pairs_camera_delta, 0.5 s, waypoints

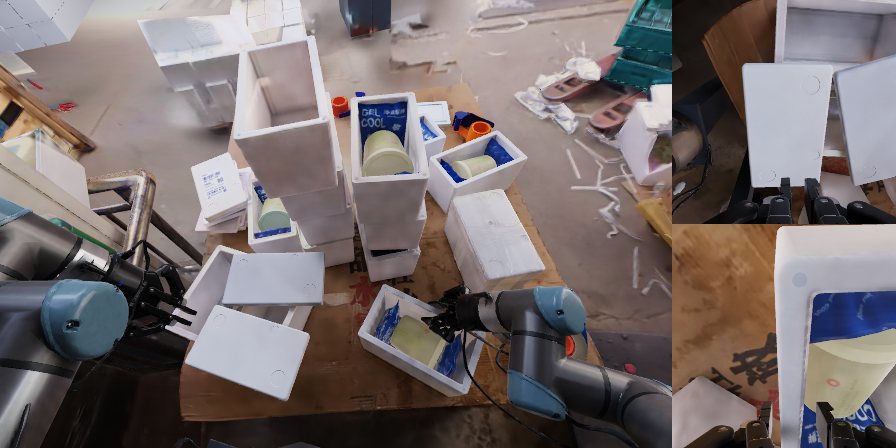R 230 216 757, -42 27 87, -52 72 -47, 40. L -278 170 576, 47 56 68, 29 -83 48, 15. Camera 919, -12 -53 -84

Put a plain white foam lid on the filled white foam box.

R: position x=-38 y=-41 z=-84 rotation rx=+2.4 ry=+2.5 rz=-3.2 grip=-1 | L: position x=-1 y=+1 z=+3 rotation rx=-0.2 ry=+0.0 rz=+0.3 grip=-1
